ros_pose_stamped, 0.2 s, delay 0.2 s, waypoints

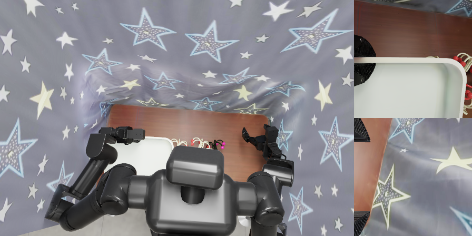R 372 -345 200, 79 19 -58, 23 -97 0, 105. L 271 262 205, 16 -34 -93, -99 -3 -16, 7. Camera 3 49 1396, 31 1 -95, 6 -100 1
right_pose: {position: {x: 0.3721, y: -0.3450, z: 0.2004}, orientation: {x: -0.883, y: -0.105, z: -0.454, w: 0.054}}
right_gripper: {position: 0.1052}
left_pose: {position: {x: 0.2705, y: 0.2617, z: 0.2051}, orientation: {x: 0.694, y: -0.694, z: 0.181, w: 0.063}}
left_gripper: {position: 0.0066}

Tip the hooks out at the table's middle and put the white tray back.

left_pose: {position: {x: 0.2535, y: 0.2856, z: 0.1750}, orientation: {x: 0.703, y: -0.688, z: 0.154, w: 0.089}}
left_gripper: {position: 0.0000}
